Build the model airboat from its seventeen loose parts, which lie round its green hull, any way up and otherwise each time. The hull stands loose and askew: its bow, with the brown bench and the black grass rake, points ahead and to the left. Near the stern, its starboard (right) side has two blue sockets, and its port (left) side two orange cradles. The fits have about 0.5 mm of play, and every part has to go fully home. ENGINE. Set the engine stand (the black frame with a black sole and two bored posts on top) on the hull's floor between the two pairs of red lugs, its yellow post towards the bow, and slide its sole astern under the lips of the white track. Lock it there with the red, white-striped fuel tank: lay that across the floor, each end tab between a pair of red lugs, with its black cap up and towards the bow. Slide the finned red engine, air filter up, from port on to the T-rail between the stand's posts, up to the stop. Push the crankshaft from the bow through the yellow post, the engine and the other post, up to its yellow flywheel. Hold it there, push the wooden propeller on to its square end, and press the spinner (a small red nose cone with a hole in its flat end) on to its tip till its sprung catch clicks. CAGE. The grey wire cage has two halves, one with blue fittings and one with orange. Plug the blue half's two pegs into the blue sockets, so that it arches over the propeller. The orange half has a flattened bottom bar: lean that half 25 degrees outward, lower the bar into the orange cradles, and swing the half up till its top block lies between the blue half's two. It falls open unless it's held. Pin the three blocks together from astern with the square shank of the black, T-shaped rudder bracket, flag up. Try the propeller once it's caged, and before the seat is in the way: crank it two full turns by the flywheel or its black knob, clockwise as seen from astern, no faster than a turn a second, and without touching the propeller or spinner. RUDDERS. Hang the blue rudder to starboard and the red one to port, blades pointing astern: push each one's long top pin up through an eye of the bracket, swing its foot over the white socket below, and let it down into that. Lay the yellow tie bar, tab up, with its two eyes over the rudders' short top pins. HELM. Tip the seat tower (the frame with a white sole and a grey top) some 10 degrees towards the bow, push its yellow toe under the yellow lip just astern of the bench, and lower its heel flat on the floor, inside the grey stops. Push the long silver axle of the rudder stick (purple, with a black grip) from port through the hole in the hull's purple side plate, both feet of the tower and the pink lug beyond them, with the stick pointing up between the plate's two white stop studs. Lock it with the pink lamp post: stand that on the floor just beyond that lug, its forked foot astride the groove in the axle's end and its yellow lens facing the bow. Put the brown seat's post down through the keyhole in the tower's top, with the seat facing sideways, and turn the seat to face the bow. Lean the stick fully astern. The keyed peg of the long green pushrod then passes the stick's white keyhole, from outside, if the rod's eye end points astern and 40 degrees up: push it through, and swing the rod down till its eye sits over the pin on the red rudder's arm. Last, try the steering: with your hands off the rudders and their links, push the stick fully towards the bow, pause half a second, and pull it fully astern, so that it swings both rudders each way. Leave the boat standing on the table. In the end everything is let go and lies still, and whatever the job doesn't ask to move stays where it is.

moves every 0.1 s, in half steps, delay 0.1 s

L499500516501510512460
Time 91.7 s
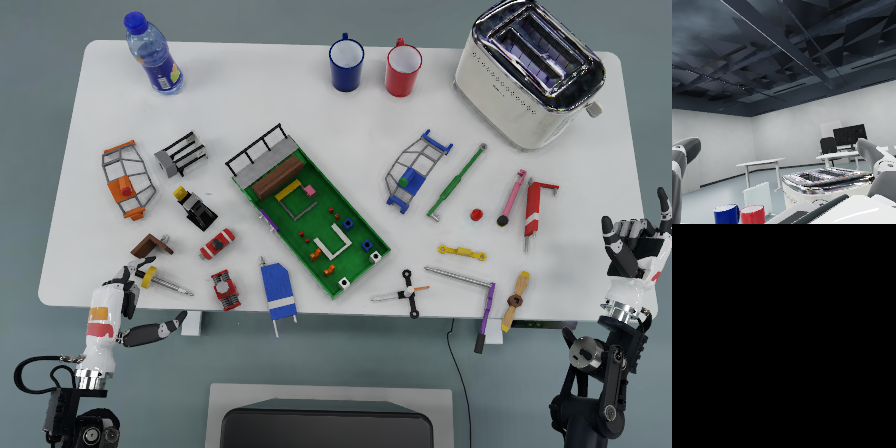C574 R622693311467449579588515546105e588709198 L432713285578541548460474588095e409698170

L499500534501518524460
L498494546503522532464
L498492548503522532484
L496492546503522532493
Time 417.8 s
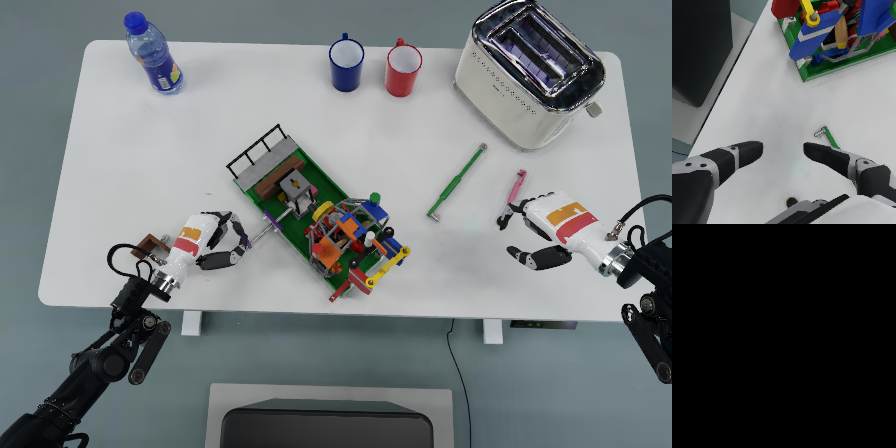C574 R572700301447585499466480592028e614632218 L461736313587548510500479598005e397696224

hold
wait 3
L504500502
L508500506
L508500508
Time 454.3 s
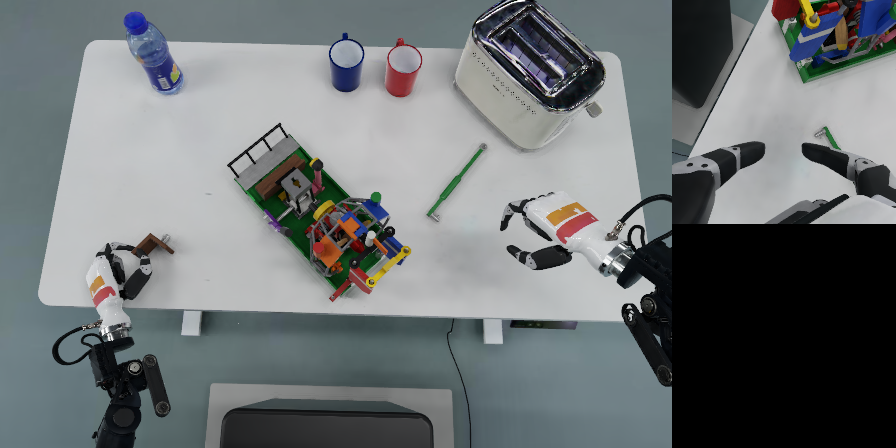C574 R572700301446584499467480592025e616636216 L407746309551536578422480560008e416713196

L500474500
L500458498
L498450498
L498466498
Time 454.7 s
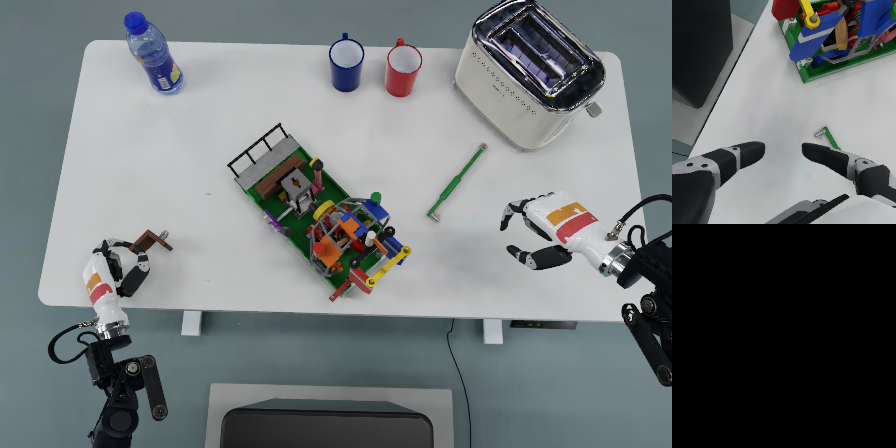C574 R572700301446584499467480592026e616636216 L408739310551535578422481560008e415712195

L496488498e504500494
L496502496e508502496
hold
hold
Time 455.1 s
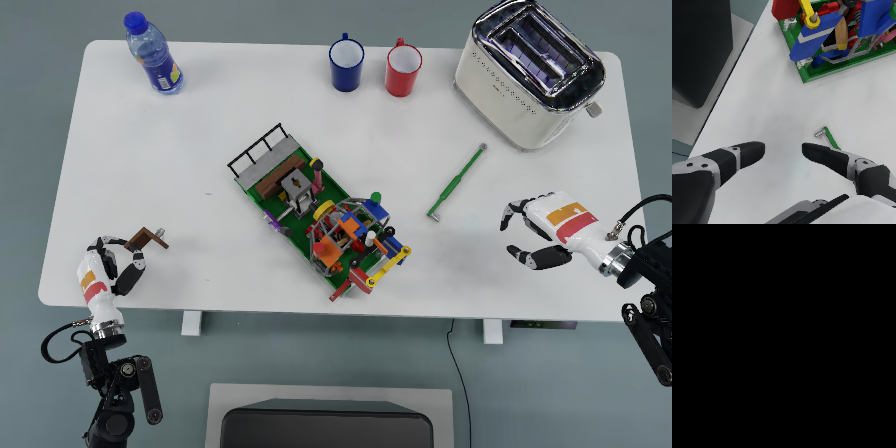C574 R572700301446584499467480592026e616636216 L407737309551536578422480560008e415711194

hold
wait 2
L520486507499510512495
L541474514497518524495
L547464520499522530495
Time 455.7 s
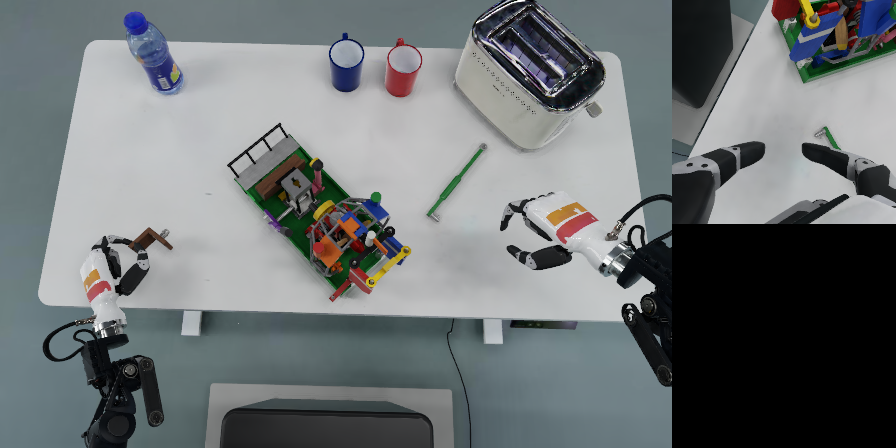C574 R572700301446584499467480592026e616636216 L411736310552540575426477563008e414711194

L547462522499524530495
L547462522499524530495
L547464520499524530495e479492521
L547466520499522530495e481492525
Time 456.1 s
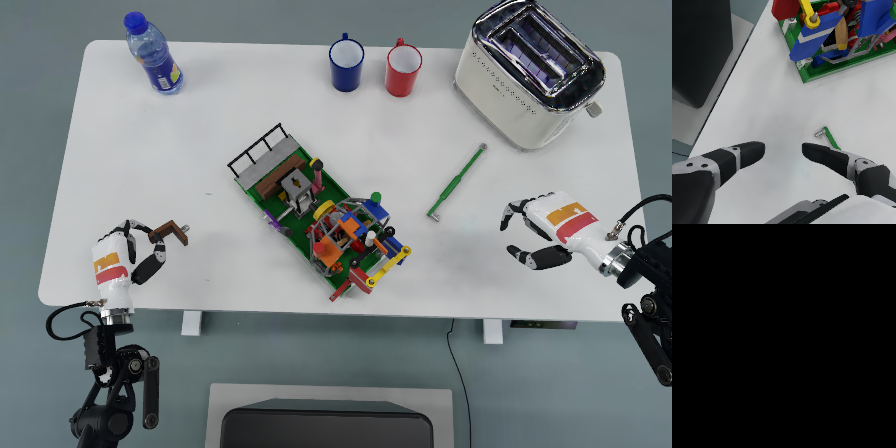C574 R572700301446584499467480592026e616636216 L423730314555554564447463576008e408708197

L549470522499522528495
L549470522499524528495
L547470522501524530495
L547470524501524530495
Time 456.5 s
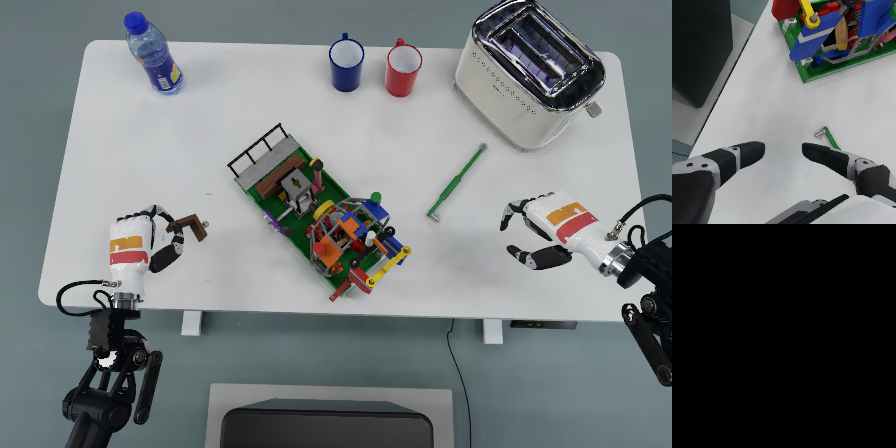C574 R572700301446584499467480592026e616636216 L434725317552566554469455584008e404706203

L547472524499522530495
L547472524501522530495
L547472524501524530495
L547472524501524530495
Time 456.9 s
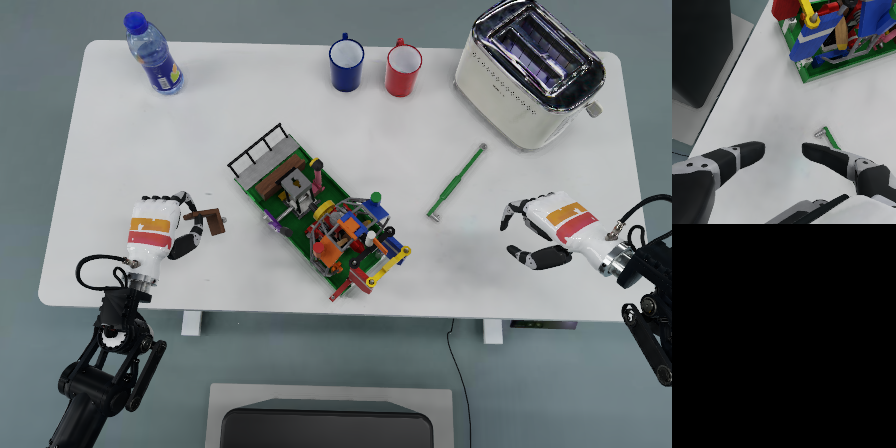C574 R572700301446584499467480592026e616636216 L444722321545577544493453588008e401703212

L547468524501522530495
L549468524501522530495
L549468526501524530495e485460571
L549468526501524530495e487454575
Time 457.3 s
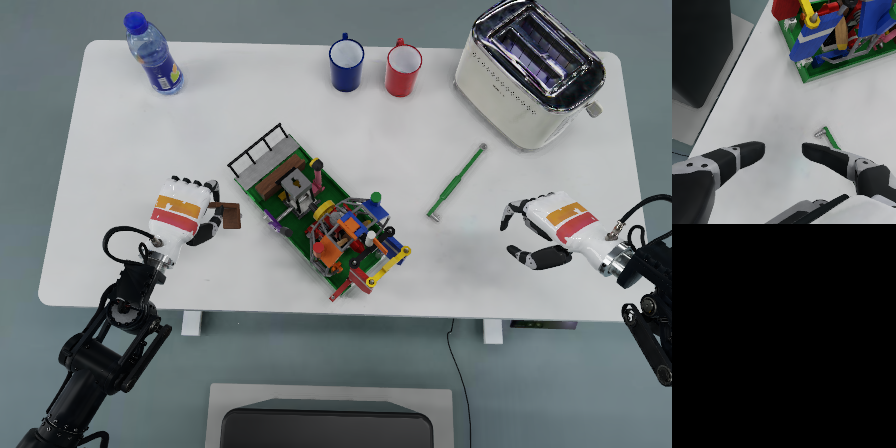C574 R572700301446584499467480592026e616636216 L456719324536587535519456588008e400699223

L539462532503520532495
L543462530503522530495
L549466528503524528495
L551468528501522528495e513448573
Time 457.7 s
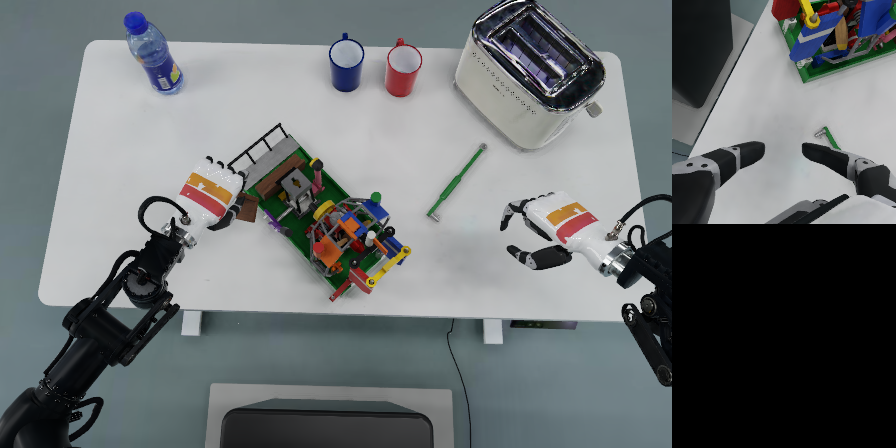C574 R572700301446584499467480592026e616636216 L464716327523592531539463584008e400692235

L553468526501522528495e517440575
L547460532505522530495
L547462532503522530495
L555470526501524528495
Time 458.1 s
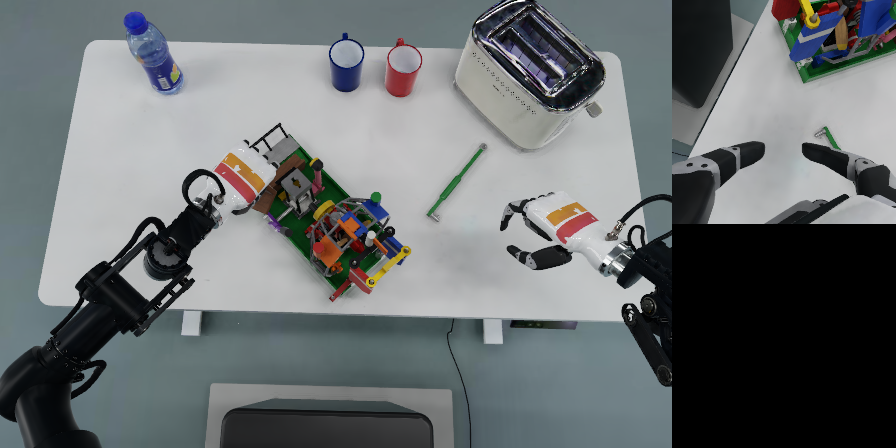C574 R572700301446584499467480592026e616636216 L474713331507596527559475577008e404682248

L557472526501524526495e545432562
L557478526501522528495e551426560
L554466534505522526495
L539470522505514514495
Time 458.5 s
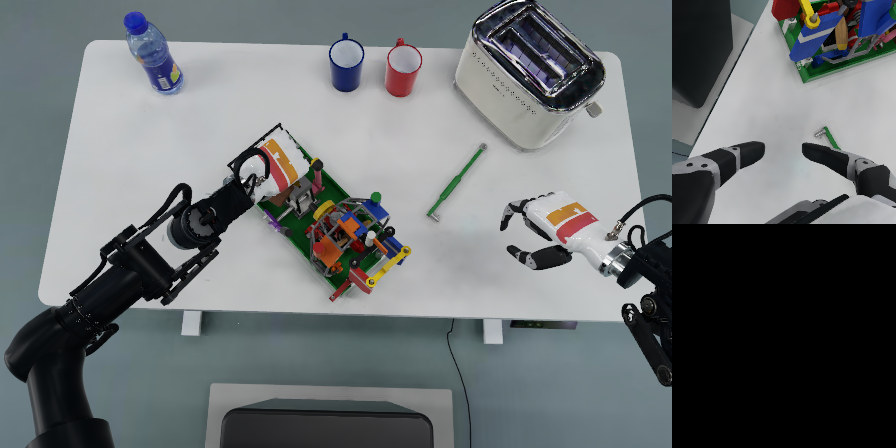C574 R572700301446584499467480592026e616636216 L486712335489596525576492564008e414670260

L535484515503512514495
L533496513501514518495e545452526
L537492512501514516495e549446524
L525478517504508508495
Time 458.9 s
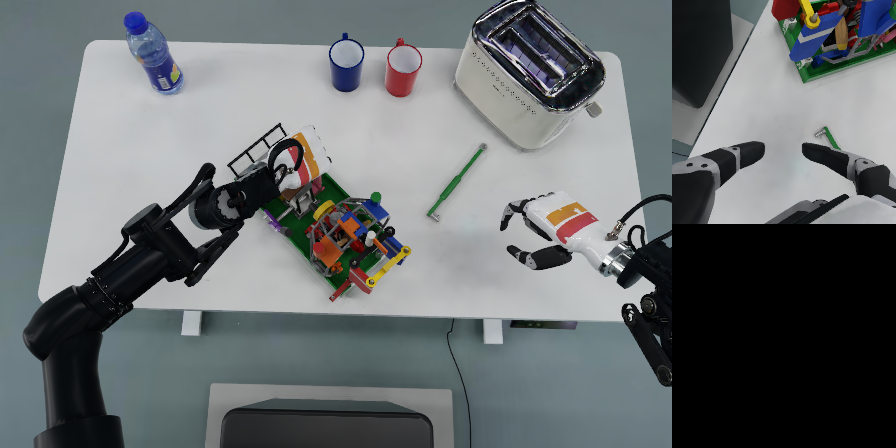C574 R572700301446584499467480592026e616636216 L491713336482595525582500558008e421664265

L515490511502504504495
L508508504
L506512502
L504512502500502502495e508486504
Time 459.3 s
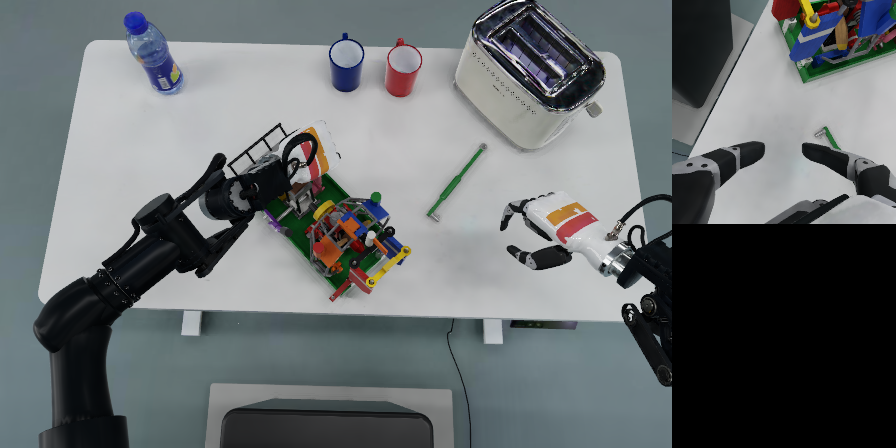C574 R572700301446584499467480592026e616636216 L494712338480594527583502555008e426661266

L500514502e508484504
L504498508
L504502506502500502495
L502506504
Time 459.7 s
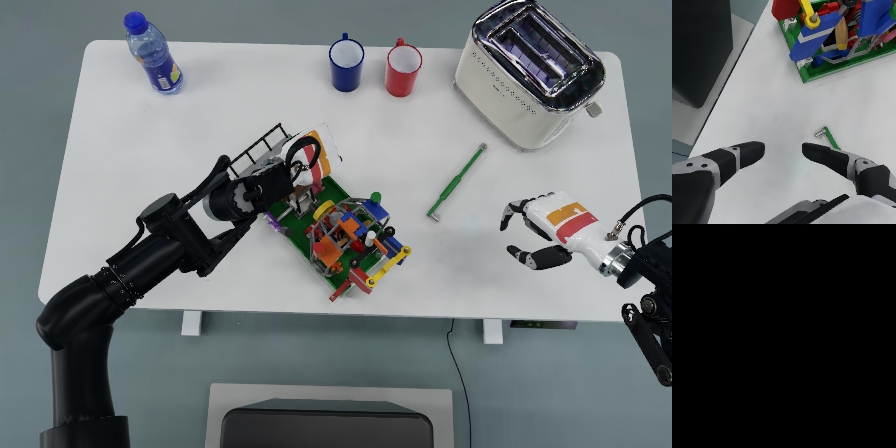C574 R572700301446584499467480592026e616636216 L495715338479594527584503554008e427660267

hold
hold
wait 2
L498500504504504504495
L498500504508510506495
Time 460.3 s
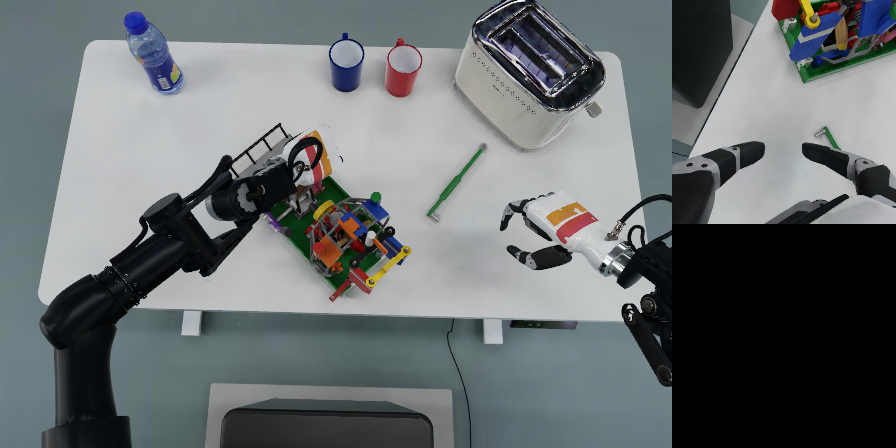C574 R572700301446584499467480592026e616636216 L494716339478593528584504554008e428660267

L500502502506506504495
L498506502
L496510502
L498512500e504490502
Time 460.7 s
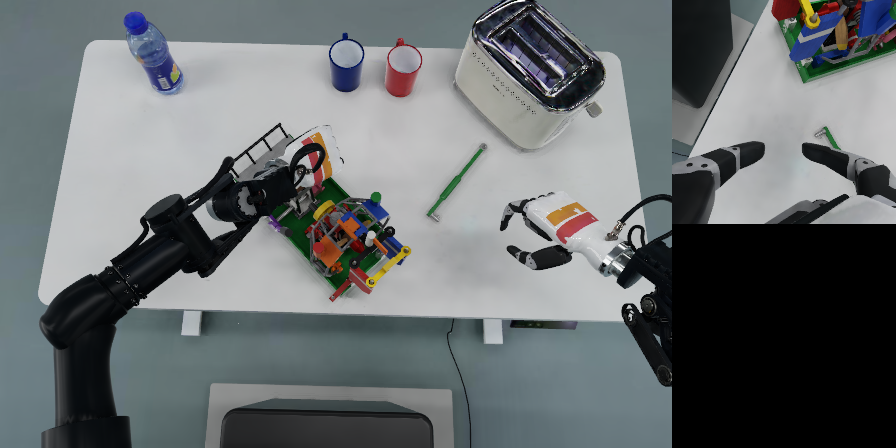C574 R572700301447584499467480592026e616636216 L495716339477592532586504551008e428660267

L500514498e504490502
L502502504
L500506502
L500510500
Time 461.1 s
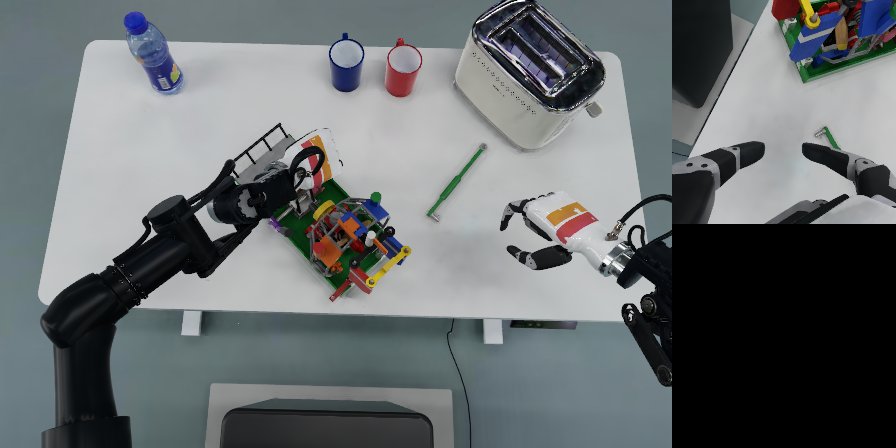C574 R572700301447584499467480592026e616636216 L494718339477592531586504551008e428659267

L500514500
L500514500
L500510500
L500504498
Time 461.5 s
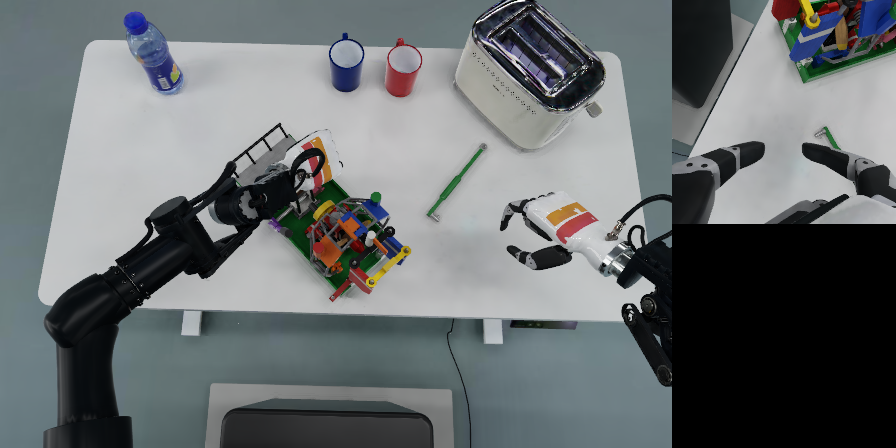C574 R572700301447584499467480592026e616636216 L495720339477592531586504551008e429660267

hold
hold
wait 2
L500502498498510500495
L500504496498518500495
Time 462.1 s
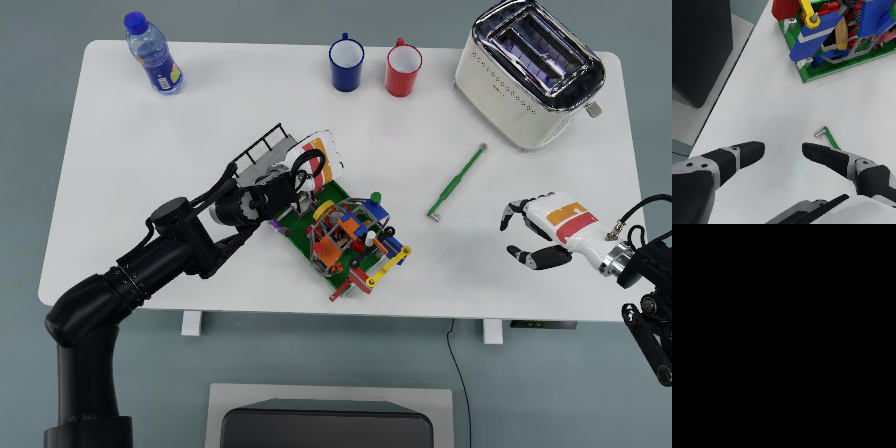C574 R572700301447584499467480592026e616636216 L495720339478592532587504549008e429660267

L498502494500524500495
L500502492500530500495
L498502492500532500495
L498502492500530500495
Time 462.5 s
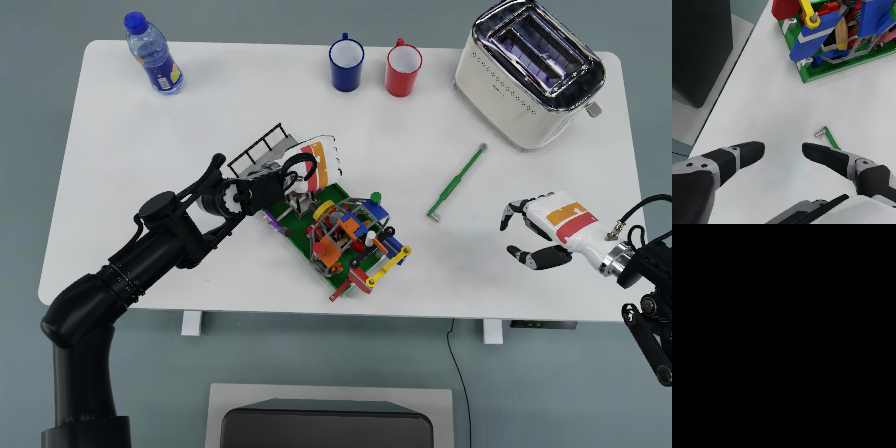C574 R572700301447584499467480592026e616636216 L495721337485592536595503530008e428659267

L498502492500530502495e510488504
L498502494500530502495e518488505
L500500496500518502495
hold
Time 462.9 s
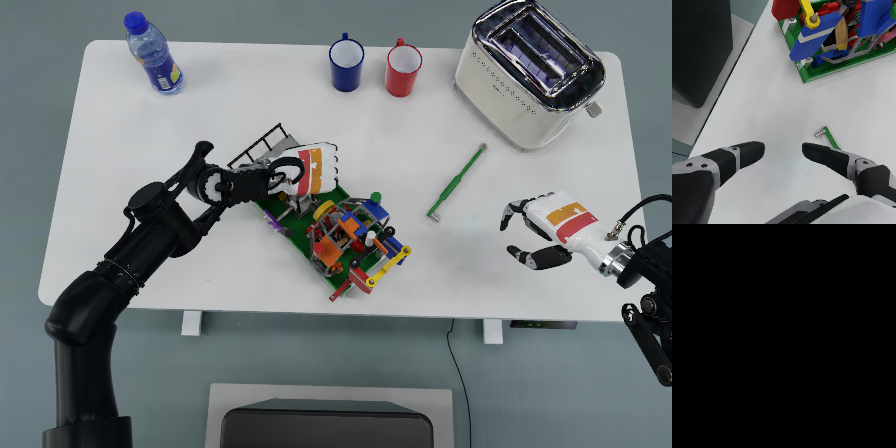C574 R572700301447584499467480592026e616636216 L495721336492592538599503513008e429658267

hold
hold
hold
L500502500500500500523
L500502500500500500523
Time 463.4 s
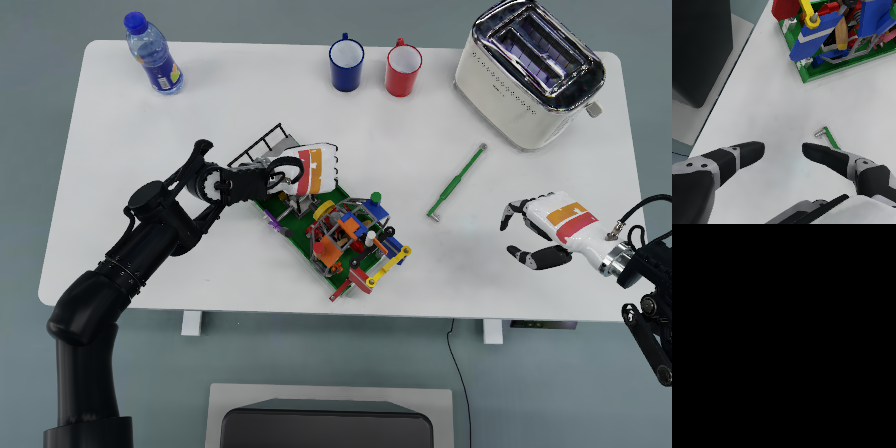C574 R572700301447584499467480592026e616636216 L495721336492592538599504512009e430658267

L500502500500500500514
L500498500500500500505
hold
hold
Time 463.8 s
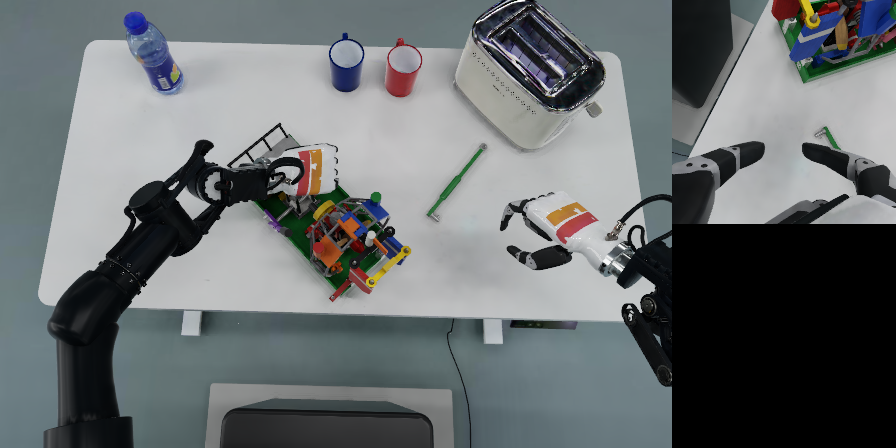C574 R572700301447584499467480592026e616636216 L494721335492592538599504512022e429657267

hold
L500484494
L497470488
L493458488500498496500
L492458490500494492500
L488476493495488480500
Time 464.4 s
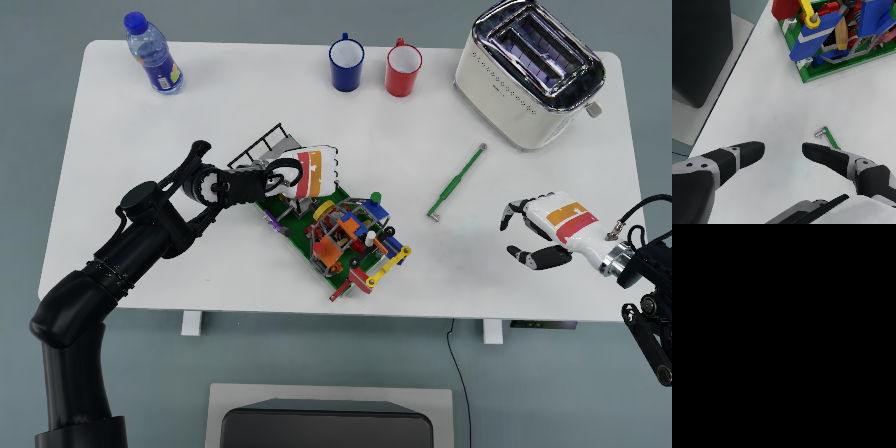C574 R572700301447584499467480592026e616636216 L494715332493593537599502513022e425655266

L486490493493482470500
L478508493491478468475e453516484
L478510491489478468475e457520482
L478510493489480468493
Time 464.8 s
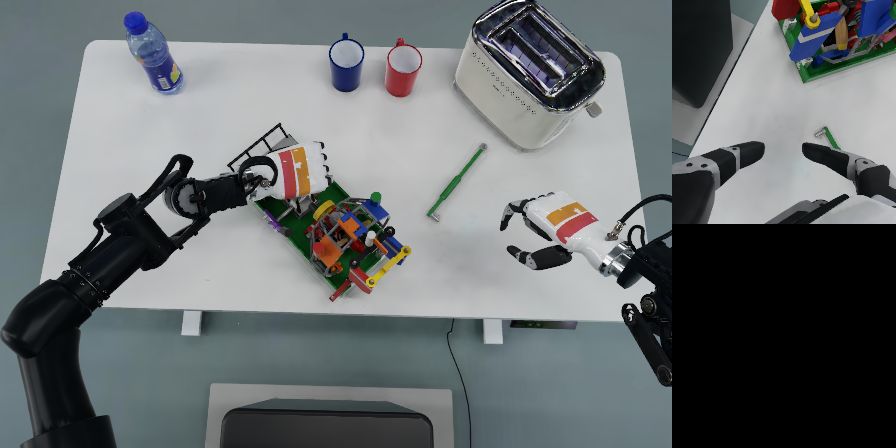C574 R572700301447584499467480592026e616636216 L492713331510594531595481526000e417657264

L480512493489480468500
L480520491489478468500
L482520491489478468500
L479526489489480468500
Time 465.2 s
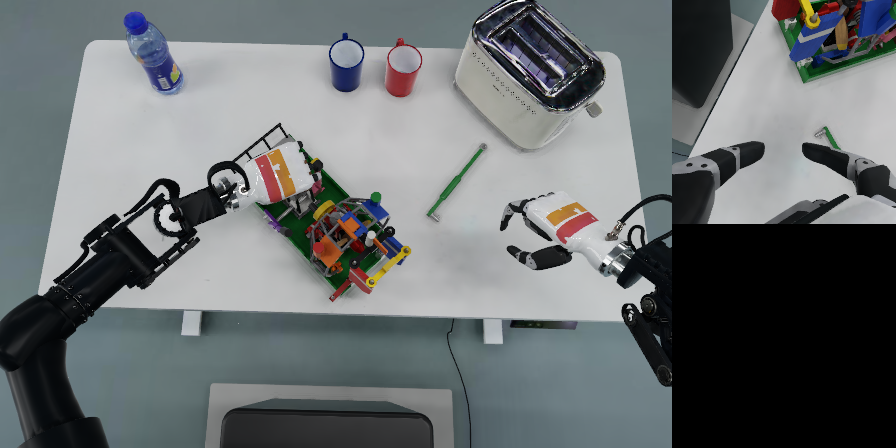C574 R572700301447584499467480592026e616636216 L490715330528592528583462541000e410664260

L480526491489480466500
L482532491489480468500
L481536489489478468500
L485534489489480470500e489562468
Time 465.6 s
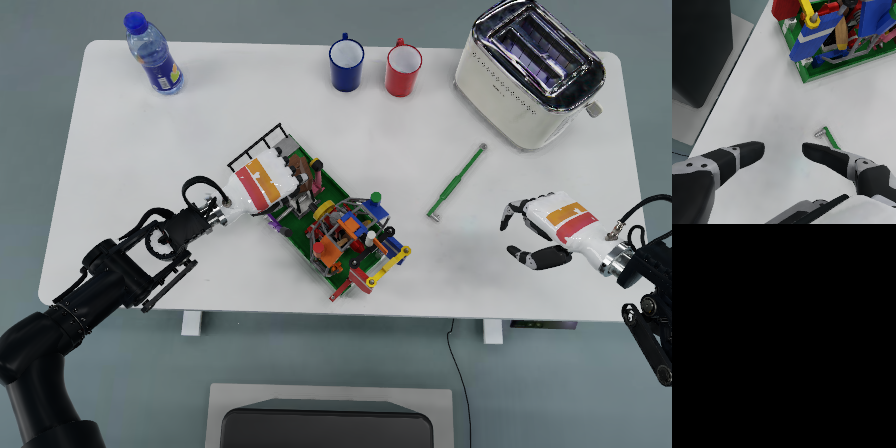C574 R572700301447584499467480592026e616636216 L486719329545585528565448555000e407673255

L489532488489484474500e495560468
L491538486489488480500
L496524490494494490500
L496514494496494490500
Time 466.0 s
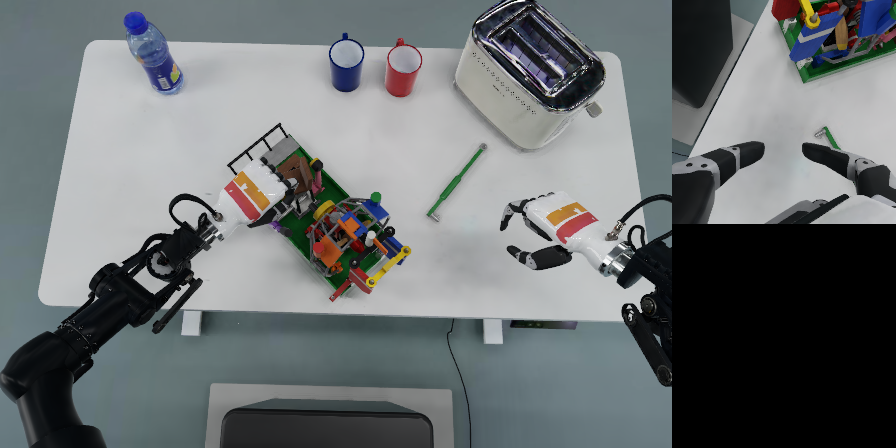C574 R572700301447584499467480592026e616636216 L485723328554580527553443562000e406681251

L496510498497492488500e501532480
L496516496495492488500e503540476
L496524490491494486500
L496522490493494486500
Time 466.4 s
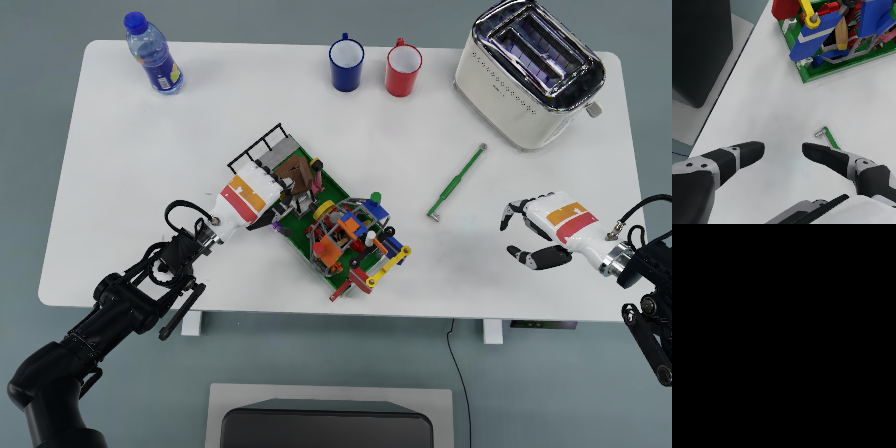C574 R572700301447584499467480592026e616636216 L483725327560575528544440566000e406686248

L498512496498494492500
L500508496
Le502512490
Le502512492
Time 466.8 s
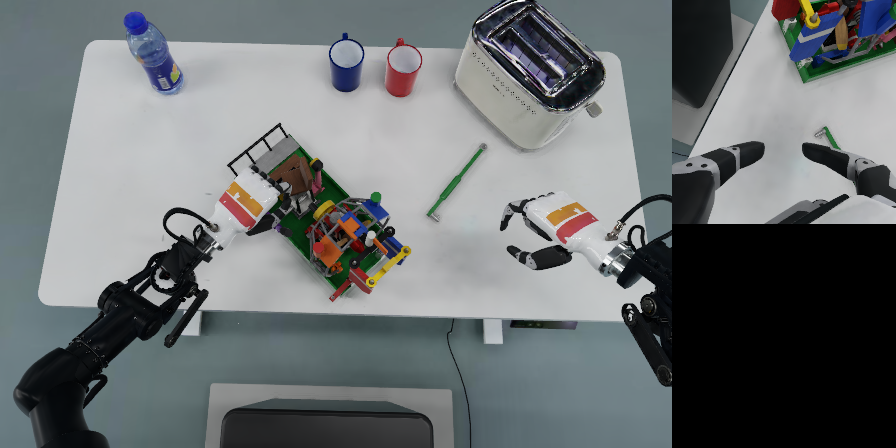C574 R572700301447584499467480592026e616636216 L483725327561573530540438568000e407689246

L502506496
L502502498
hold
hold
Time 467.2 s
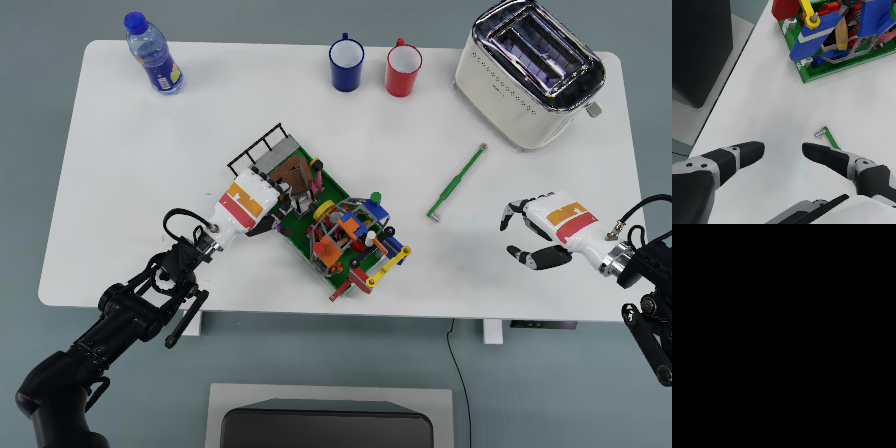C574 R572700301447584499467480592026e616636216 L483726327561573529540439568000e407690245

hold
hold
hold
hold
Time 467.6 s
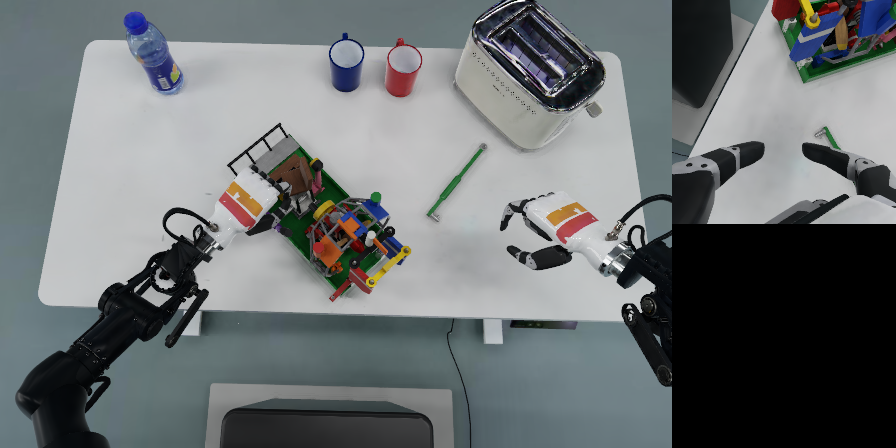C574 R572700301447584499467480592026e616636216 L483726327562573529540439568000e408690246

L510512506
L521524511
L519520513
L513512515
L499504514e516518495
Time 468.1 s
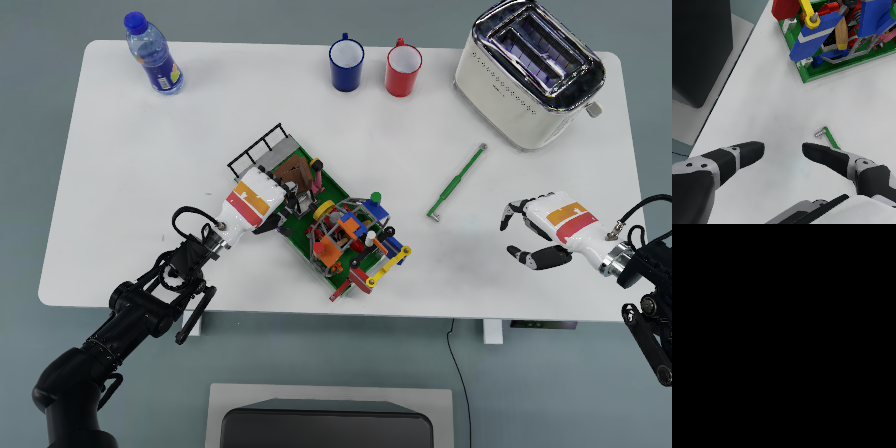C574 R572700301447584499467480592026e616636216 L485730329561573529541439568000e411692246

L490500510e508516490
L484506505
L482508505
L480506509
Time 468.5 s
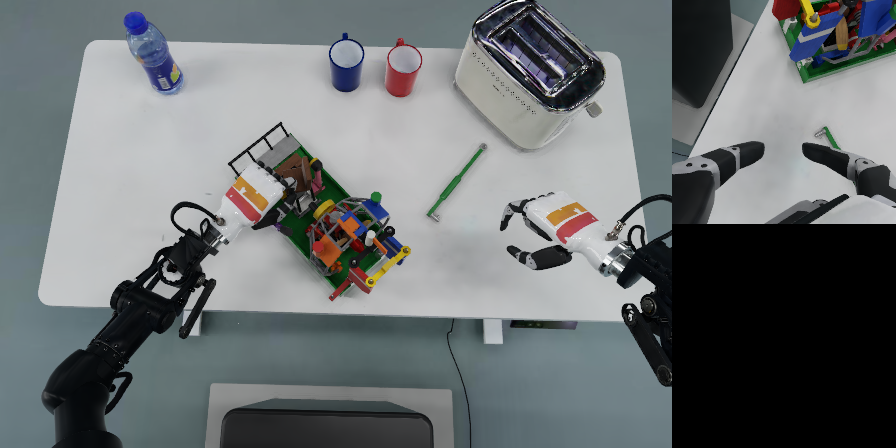C574 R572700301447584499467480592026e616636216 L485729330562573529541438567000e413694246

L478506511
L479504513e504508494
L481504515e508510496
L494508504
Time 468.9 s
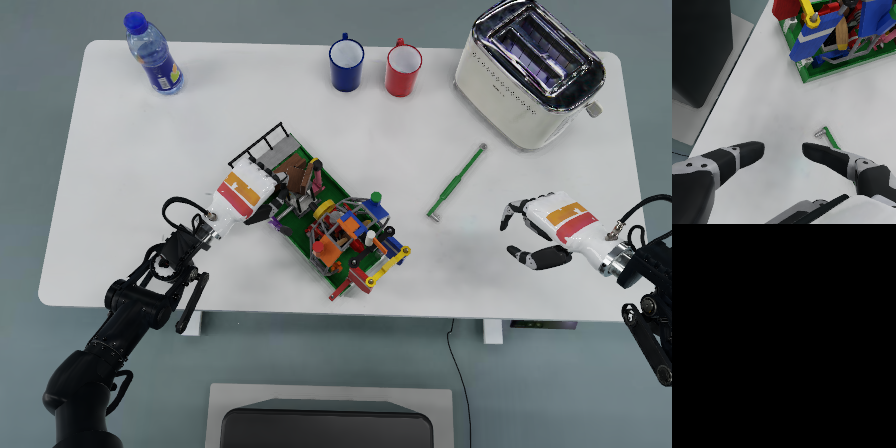C574 R572700301447584499467480592026e616636216 L481728333562573530540438567000e413694246

L496508504
L492508506
L492508508
L490508510
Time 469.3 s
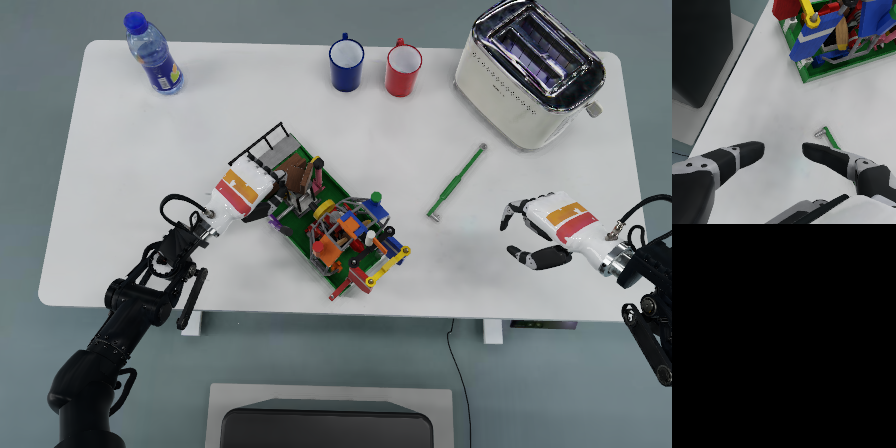C574 R572700301447584499467480592026e616636216 L480728334563572529540438567000e415695246

L491508512
L491508512
L492508506
L494508502e506508496
